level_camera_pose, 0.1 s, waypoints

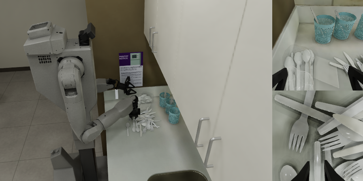R -20 1301 1494, -1 98 18, 100 1 3, 21. L -15 1169 1721, 92 37 12, 13 -1 -99, 89. Camera 1340, 0 56 83, 100 0 0
R495825624499598518600501503021 L496792680592537512513499401089

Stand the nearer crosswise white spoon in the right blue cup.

R495827624499598519600501503022 L496792681592537512513499401089
